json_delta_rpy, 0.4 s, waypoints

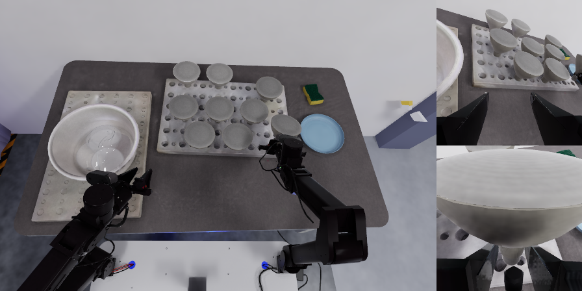R 430 -306 95, 83 -8 -56, -14 -99 -7, 32. L 258 174 209, 82 -41 -40, -24 -88 41, 54. Camera 2 -2 925, 44 -7 -90, -2 -100 7

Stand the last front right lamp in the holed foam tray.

{"right": {"position": {"x": -5.7, "y": 22.0, "z": -7.7}, "rotation": {"roll": -3.8, "pitch": -2.5, "yaw": 5.0}, "grip": 0.00}, "left": {"position": {"x": -12.0, "y": 13.2, "z": 10.0}, "rotation": {"roll": -1.0, "pitch": 2.0, "yaw": 2.0}, "grip": 0.59}}
